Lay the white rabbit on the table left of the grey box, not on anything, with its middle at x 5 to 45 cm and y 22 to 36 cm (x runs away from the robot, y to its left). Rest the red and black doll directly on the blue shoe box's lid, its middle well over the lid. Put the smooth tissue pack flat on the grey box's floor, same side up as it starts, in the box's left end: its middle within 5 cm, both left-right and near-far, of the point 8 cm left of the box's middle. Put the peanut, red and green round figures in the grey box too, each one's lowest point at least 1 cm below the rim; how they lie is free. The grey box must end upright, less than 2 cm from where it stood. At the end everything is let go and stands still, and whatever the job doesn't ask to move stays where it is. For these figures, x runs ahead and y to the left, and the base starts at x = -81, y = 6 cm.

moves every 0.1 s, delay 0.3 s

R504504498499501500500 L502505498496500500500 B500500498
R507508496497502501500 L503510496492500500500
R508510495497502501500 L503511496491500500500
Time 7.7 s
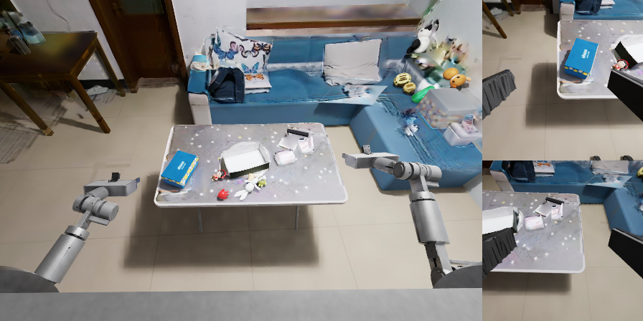C552 R630705410501566575600498501096e634669274 L371723396501568574600500498096e366671259 E500552

R509509495497502501500 L504511496492500500500
R509509494497502501500 L504510496492500500500
R509509495497502500500 L504511496491500500500
R509510495497502500500 L504511497491501500500
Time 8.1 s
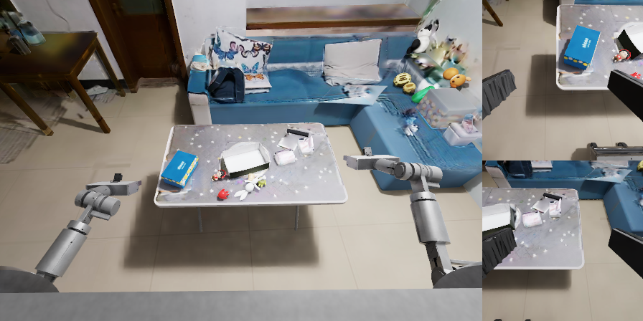C552 R632709409502569572600499499096e635668274 L372728394501576566600500498096e366671263 E500552

R509509496497503501500 L504511496491501500500
R509510495497503501500 L503510496492500501500
R508509495497502501500 L503510496492500500500
R509509495497502501500 L504511496491500500500
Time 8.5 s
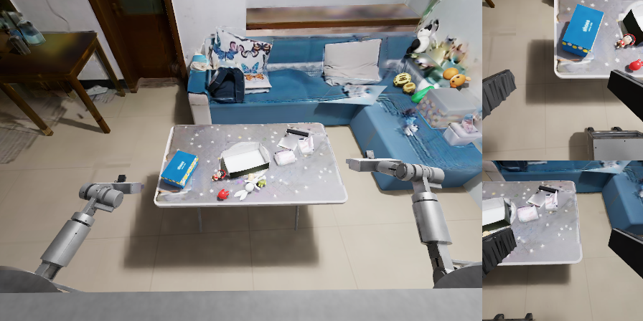C552 R636713406503572569600499496096e636668274 L374733392501584554600500498096e367670269 E500552

R509509495497502501500 L504511496491500500500
R509510495497502500500 L504511496491500500500
R509510495497502500500 L503511496491500500500
R508509495497502501500 L504510497492500500500
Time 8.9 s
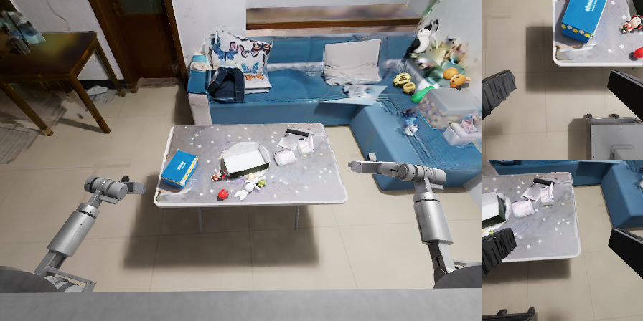C552 R640718404504576565600500493096e636668274 L375738389501590543600500498096e369670276 E500552

R509509495497503501500 L504510497492500500500
R509509495497503501500 L504511496491500500500
R508509495497502501500 L503511496491500500500
R509509495497502501500 L503511496491501500500
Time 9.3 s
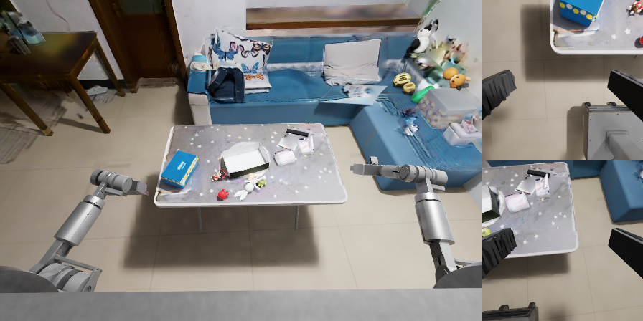C552 R643722402506579561599501490096e637668274 L377743387501595530600500499096e371668284 E500552

R509509496497502501500 L504510496491501500500
R509509496497502500500 L504510496491500500500
R509509495497502500500 L504511496492500500500
R508509495497502501500 L504511496492500500500
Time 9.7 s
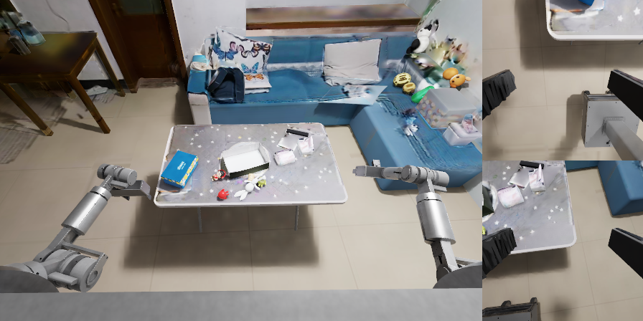C552 R647726400507582557599501487096e638668275 L378749385501599516600500498096e373665292 E500552

R508510495497503501500 L504510496491500500500
R509510495497503501500 L504510496491500500500
R509509495497502501500 L504510496491500500500
R509509496497502500500 L504510496491500500500
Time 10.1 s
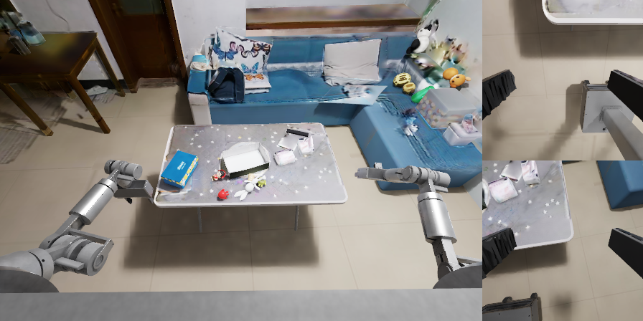C552 R650731397508584553599501484096e639667276 L380754382500600503600500498096e376662301 E500552

R509509496497502500500 L504510497491500500500
R508509495497502501500 L503510497491500500500
R508509495497502501500 L504510496491500500500
R509509495497502501500 L504509496491500500500
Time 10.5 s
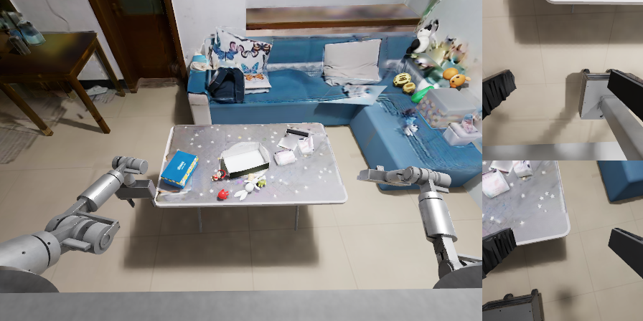C552 R654735395509587549598501480096e640667277 L381759380500599489600500499096e379654314 E500552

R509509495497503501500 L504507498492500500500
R509512496497503500500 L505510496494500500500e498502522
R505507498 L504508499494500500500
R505507498498501501500 L505509499493500499500
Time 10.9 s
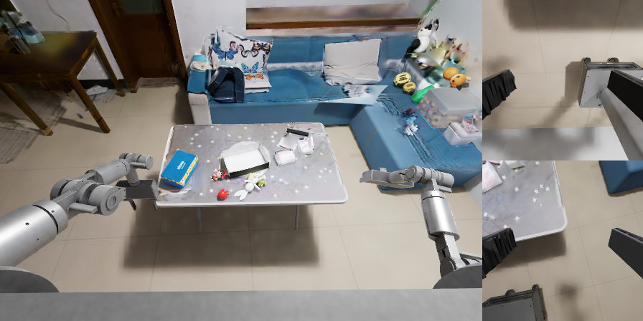C552 R657738393509589544597502477096e641667279 L383762378500597476600500498096e384640331 E500552

R508511496497502501500 L504511496494500500500
R506507499 L503509499494500500500
R505507498499501500500 L502509498495500500500
R504506498 L503508500494499499500
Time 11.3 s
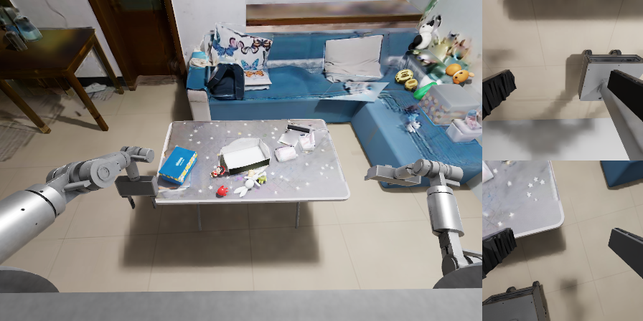C552 R657728402508591541598502478096e644663290 L382753377500595468600500501096e382631338 E500552

R506507498499501500500 L503509498495500499500e494524504
R505506499 L502508500495500500500
R505507498498502501500 L502509497495500500500e495524504
R504506498 L502508499494500500500e495523504
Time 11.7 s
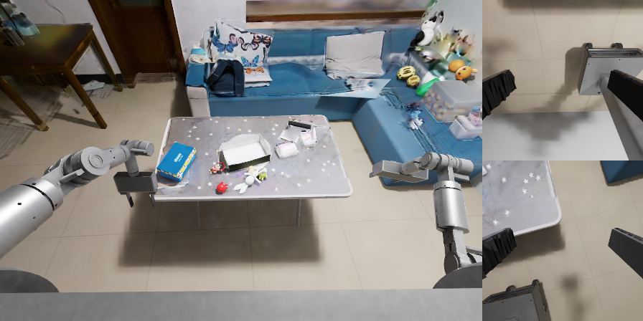C552 R657725395508592538597501476096e643667286 L381750372501592461600500501096e379633336 E500552

R506507498499501500500 L502510498496500500500e495524503
R504506499 L502508500495500500500e495523504
R505507499499501500500 L502508498495500500500e495523504
R504506499 L501507500495500500500e495523504
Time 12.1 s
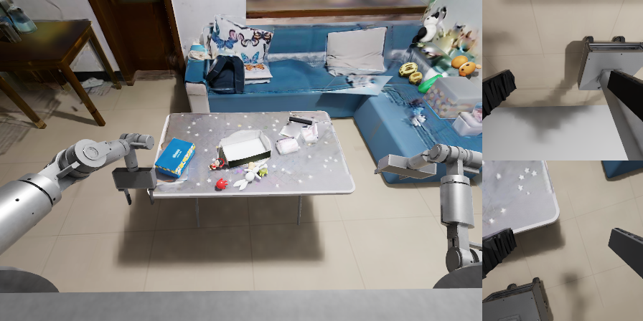C553 R662715389509593536596501473096e647663284 L384740369500589455600500500096e381628336 E500552

R502503500 L501506501496500500500e495521505
R504505499499502500500 L502508500495500500500e496522504
R506508497498502501500 L502510498493500500500e496524503
R505508498498501501500 L502509497496499500500e496524502
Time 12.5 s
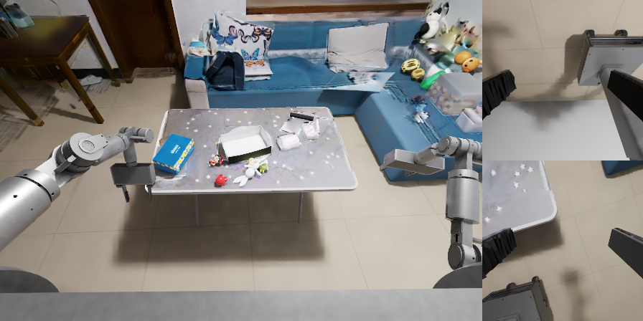C553 R661708392508593534596501474096e647664291 L383734369501586449600500501096e379627339 E500552

R503505499 L502506500495500500500
R504505499 L503507500495500499500
R505506499499501500500 L502509499494500500500
R505507498 L502509499494500500500
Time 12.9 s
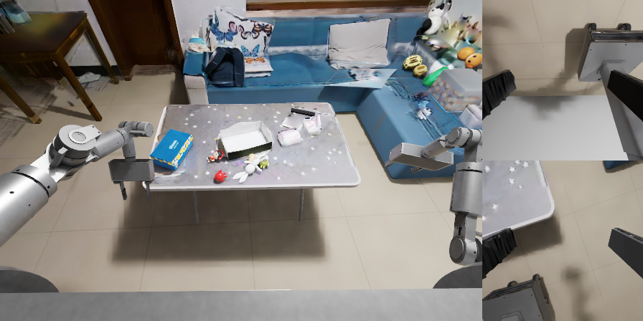C552 R666697389509595531595501470096e650658293 L386723372499583444600500499096e381622345 E500552

R504506499499501500500 L502508500494500500500
R504506499499502500500 L501507500494500500500
R504505499 L501507500495500500500
R503505499499501500500 L501507500495500500500
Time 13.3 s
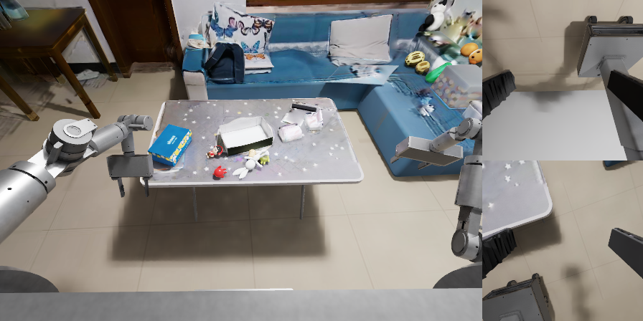C553 R670690387509595530595501470096e654657295 L389716368500579439600500500096e383620343 E500552

R503505499 L501507500495500500500
R503504500 L502506500496500500500
R503504500499500500500 L502506500497500500500
R502503500 L501505500
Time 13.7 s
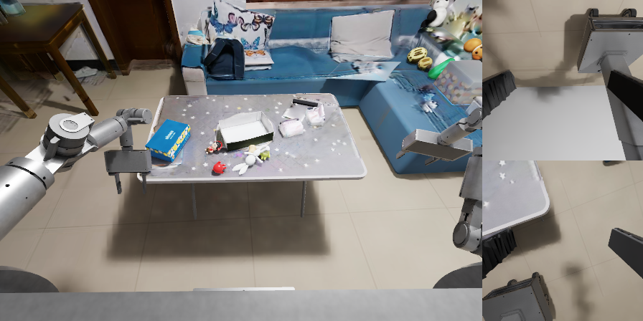C552 R667679394509596528595500470096e654651307 L386705369501576435600500502096e380614346 E500552

R502503500 L500504500498500500500
R502502499500501500500 L500502499
R502503500 L501505500498500500500
R501502499 L501503499
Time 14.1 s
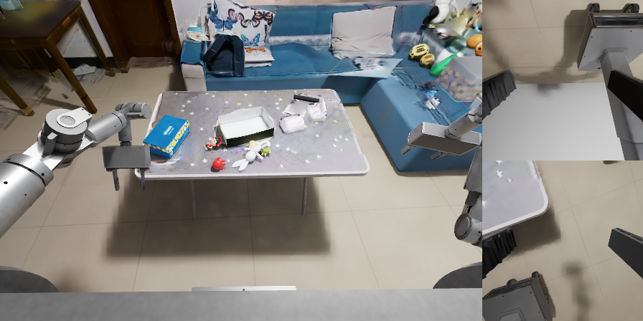C552 R667673389509596527595500468096e653650306 L386699367501573432600500501096e379613346 E500552

R502503500499500500500 L501504500
R502502499 L500502499498500500500
R502502499e502510508 L500503499
R502503500500501500500 L501505500498500500500
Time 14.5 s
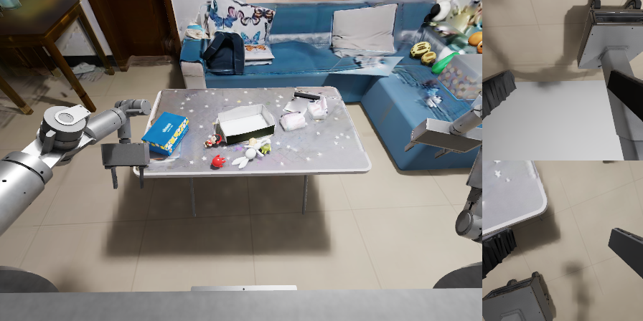C553 R668668391509596526595500468096e654647310 L386695368501572430600500501096e380610348 E500552

R501502499 L501502499
R501503500 L501504500498500500500
R501502499 L500502499
R502503500499500500500e503504503 L500504500
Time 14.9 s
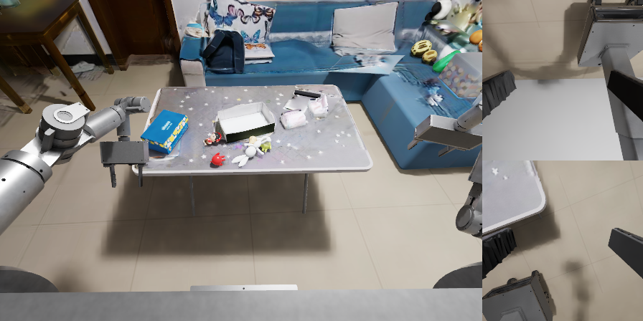C552 R670663389509596525594500467096e655643312 L387690368500570428600500500096e381607349 E500552

hold
hold
hold
hold
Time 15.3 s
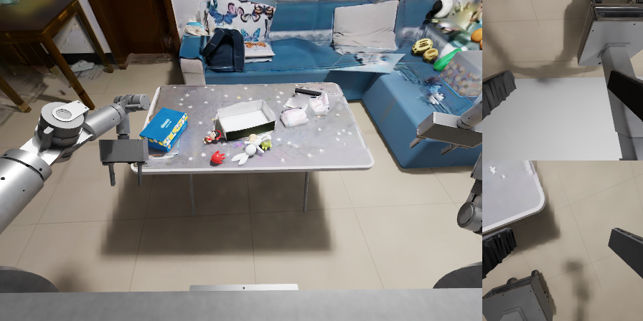C552 R676663387509597524594500466096e662645311 L393690367500569427600500500096e386609348 E500552

B504503504
B507506508
B511510512
B514512515
B516514517
B516515518
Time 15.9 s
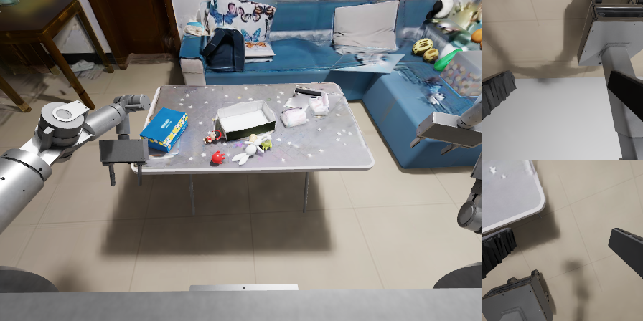C552 R676663387509597524594500466096e661645312 L393690367500569427600500500096e386609348 E500552

B516515518
B516515518
B516515518
B516515518
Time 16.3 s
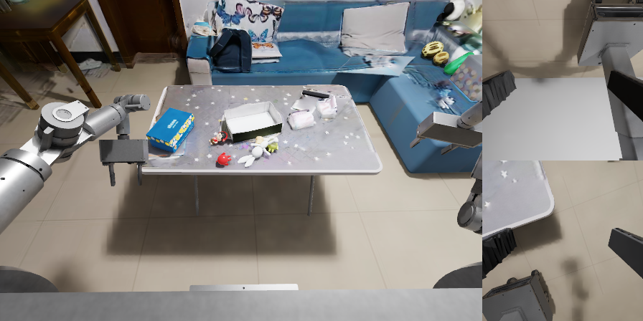C553 R668665388509597524594500467096e654647312 L385692366501569427600500501096e379611347 E500552

B517515518
B517515518
B517515518
B516515518
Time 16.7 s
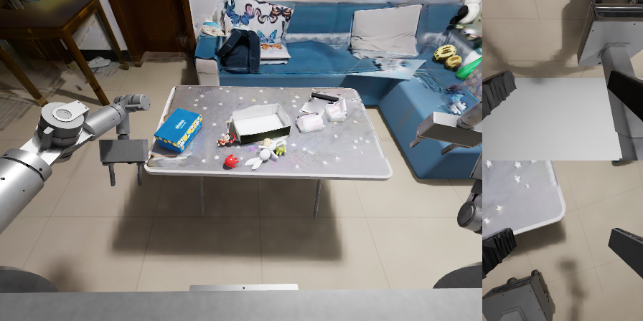C553 R667663386509597524594500466096e653645311 L384690367500569427600500500096e377609349 E500552

B516515518
B516515518
B516515518
B517515518
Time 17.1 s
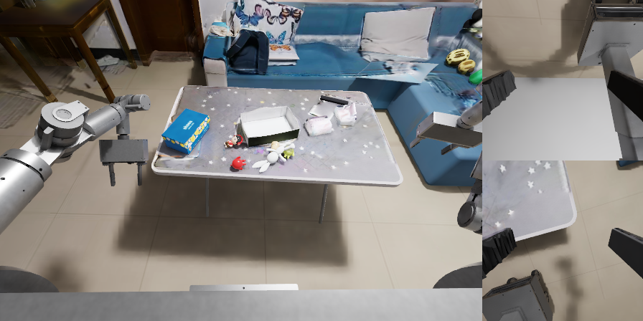C552 R670663391509597524595500468096e657645316 L388690367501569427600500502096e381609348 E500552

B517515518
B517514518
B516514518
B516514518
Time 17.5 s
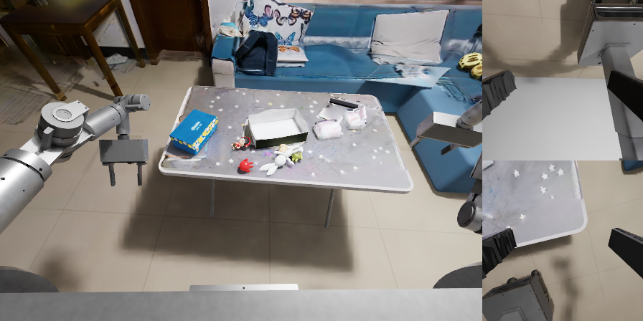C552 R668664385509597524594500465096e652646309 L384691369499569427600500498096e377610351 E500552

B516515518
B516515518
B517515518
B517515518
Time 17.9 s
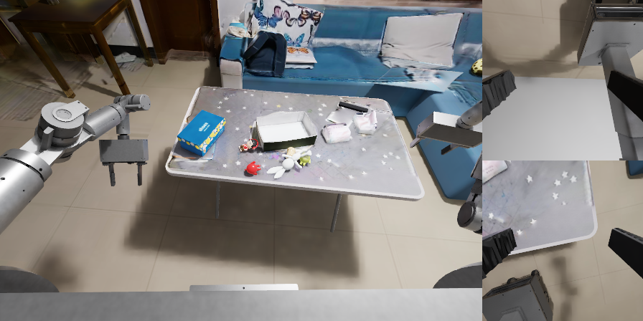C553 R670664390509597524595500468096e657646314 L388691365501569427600500502096e381610347 E500552

B517515518
B517515518
B516515518
B516515518
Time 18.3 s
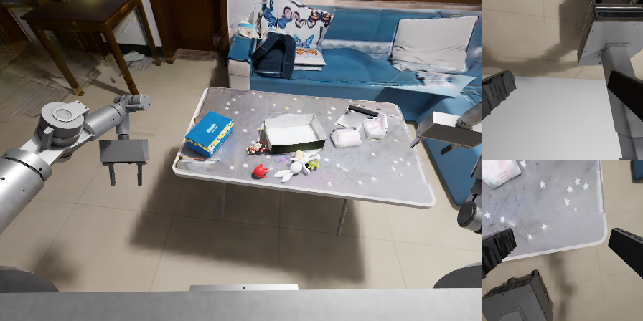C553 R670664390509597524595500468096e657646314 L387691364502569427600500502096e381610346 E500552

B516514518
B517514518
B517514518
B517515518
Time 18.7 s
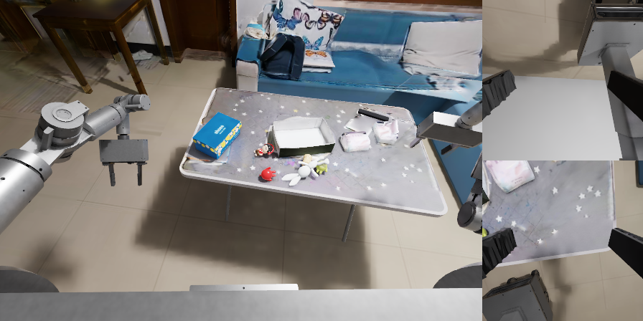C552 R667658392509597524594500467096e654640316 L384685370501569427600500501096e378605351 E500552

B517515518
B516515518
B516515518
B516514518
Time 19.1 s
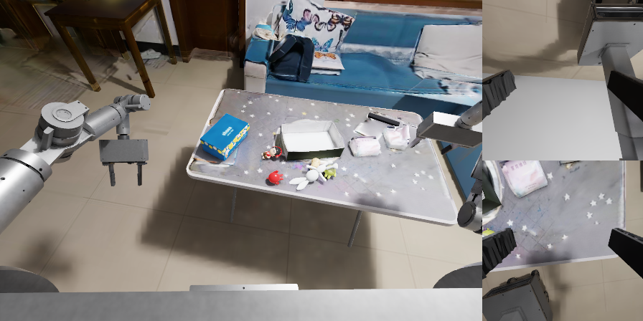C553 R669664389509597524594500467096e656646314 L387691367501569427600500501096e380610348 E500552

B517514518
B517514518
B517514518
B517515518
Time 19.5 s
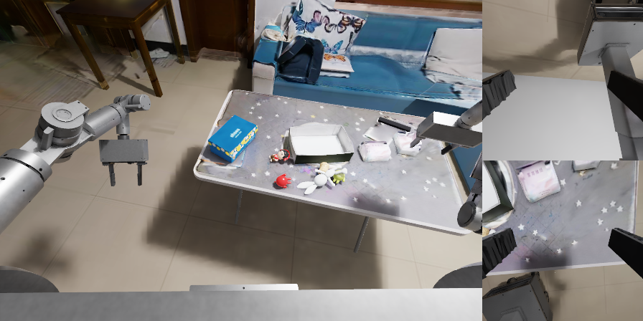C552 R670663392509597524595500468096e658644316 L388690366502569427600500502096e382609347 E500552

B517515518
B517515518
B517515518
B516514518
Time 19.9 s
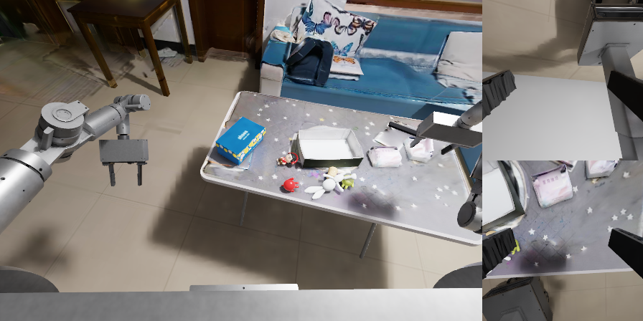C553 R666663384509597524594500466096e652645309 L383690365500569427600500500096e376609346 E500552

B516514518
B516514518
B517514518
B517515518
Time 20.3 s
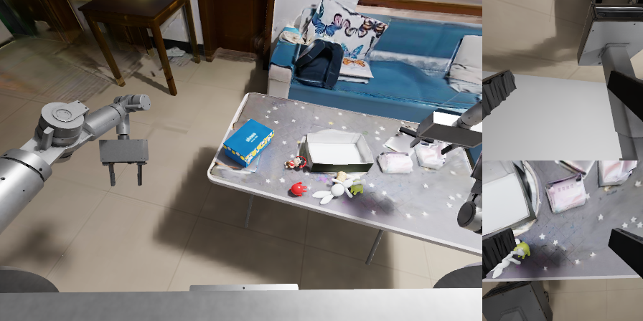C552 R668660385509597524594500467096e654642309 L385687363501569427600500500096e379607344 E500552

B517515518
B517515518
B517515518
B517514518
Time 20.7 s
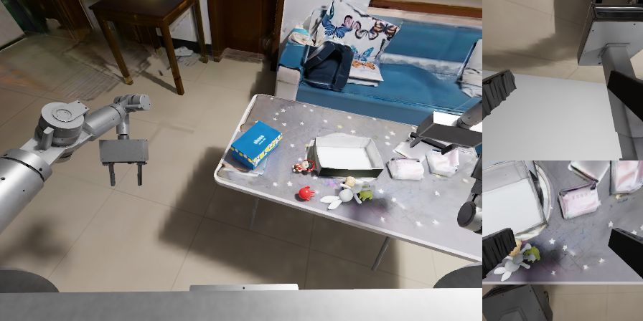C552 R667664390509597524594500467096e653646315 L384691368501569427600500501096e377611350 E500552

B517514518
B517514518
B517514518
B517514518
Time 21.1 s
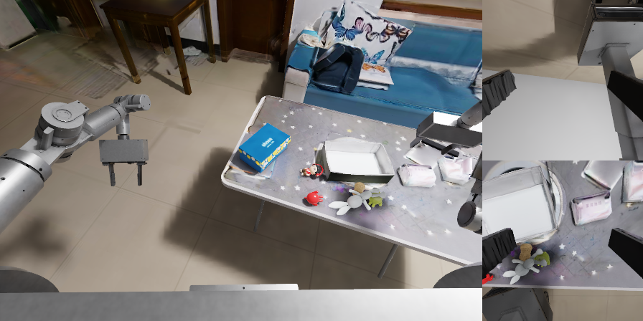C553 R668664389509597524595500467096e655646313 L385691365501569427600500501096e379611347 E500552

B517514518
B516514518
B516514518
B516515518
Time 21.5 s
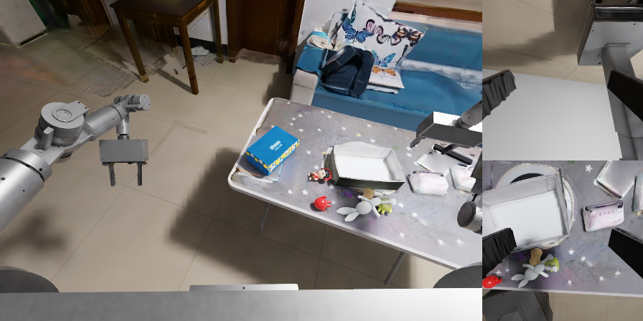C553 R671668386509597524594500467096e657649311 L388694364501569427600500501096e382614345 E500552

B517515518
B517515518
B517514518
B517514518
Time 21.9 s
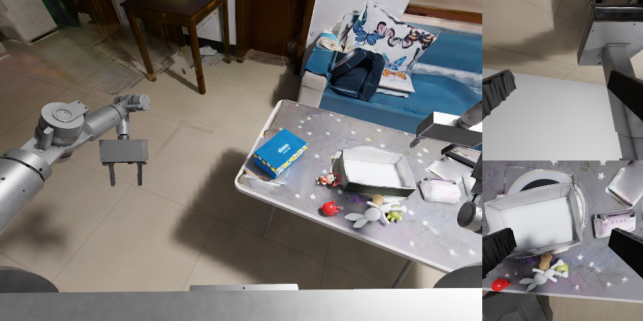C553 R671665389509597524594500467096e658647313 L388692367501569427600500500096e382611349 E500552

B517514518
B513511513
B510508509
B506504506
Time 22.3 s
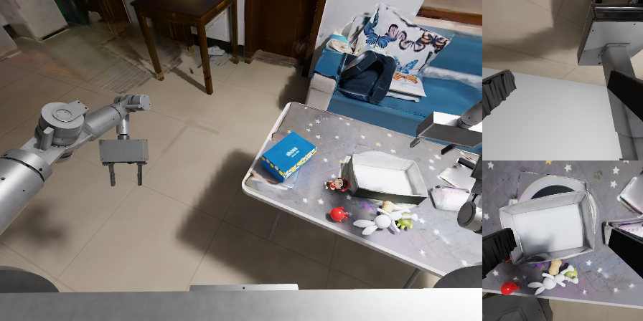C553 R663665392509597524595500468096e651647316 L381692366502569427600500502096e375612347 E500552

hold
hold
hold
hold
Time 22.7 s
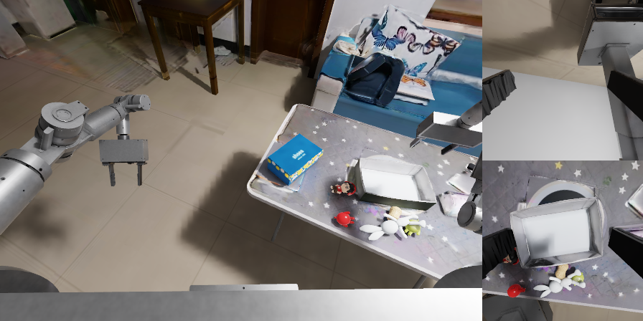C554 R670665383509597524595500467096e657647307 L387692359501569427600500501096e381611340 E500552

hold
E237479
E237479
E279491
E349499
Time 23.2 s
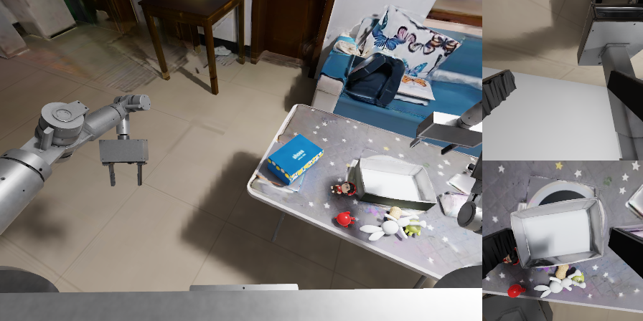C554 R670665382509597524595500467096e657647307 L387692359501569427600500501096e381611340 E494552

E420500
E478500
hold
hold
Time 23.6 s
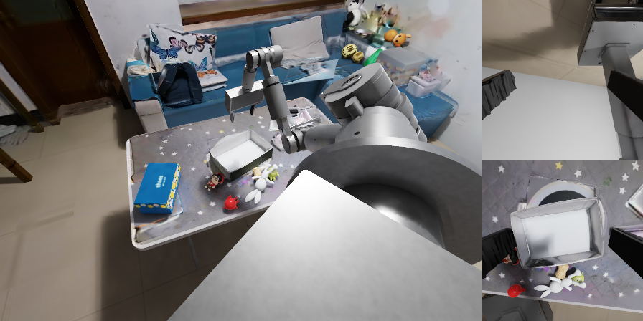C548 R499663462488597523588500547096e546644401 L325690238554569452567500574096e334609221 E451548

R502503503499503501500e502501500
R509510510498508501500e506501501
R520519518495516501500e512500504
R529528525493523501500e517499506
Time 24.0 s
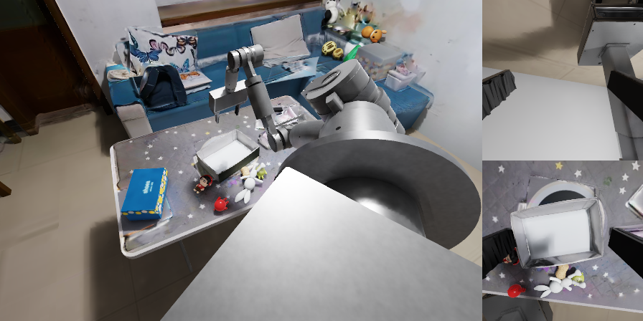C549 R481664462486597522585500553096e533646404 L324691225558569456561500579096e335610209 E448548

R538534530492528501500e521499507
R546538531492532500500e524498508
R552542531492535500500e527497509
R556543529492537500500e528495509
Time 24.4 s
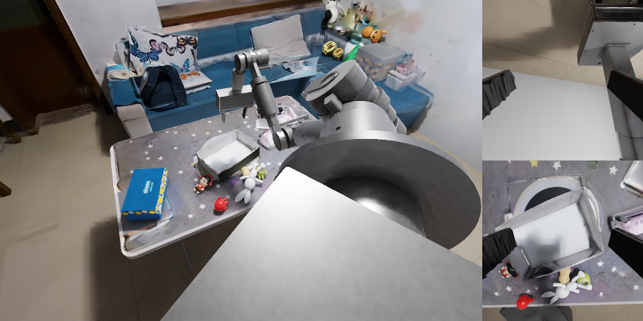C549 R491673471490598517596505528096e538645406 L324691225558569456561500579096e335610209 E448548

R559541526492537500500e528494510
R558538521493535500500e526493509
R554535516494533499500e524493508
R548530512495529499500e522493507
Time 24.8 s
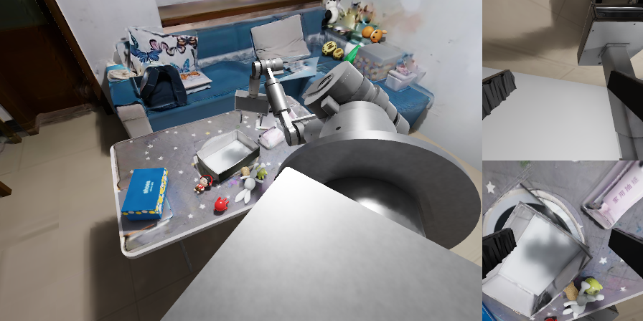C549 R513691484496600509596506474096e549644410 L324691225558569456561500579096e335610209 E448548

R540523508497524499500e518494505
R529517504498518499500e513496503
R517510502498511500500e508497503
R506503501499504500500e503498502
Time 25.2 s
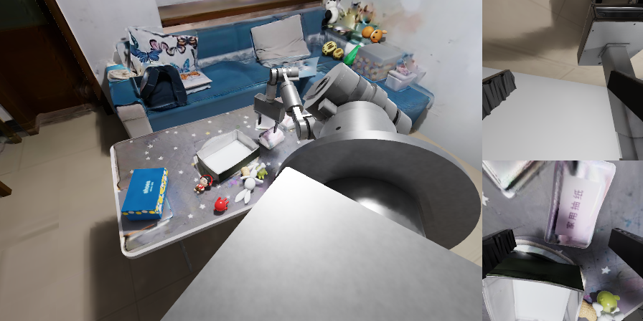C549 R535705491500600502574501432096e559641413 L324691225558569456561500579096e335610209 E448548

hold
hold
hold
hold
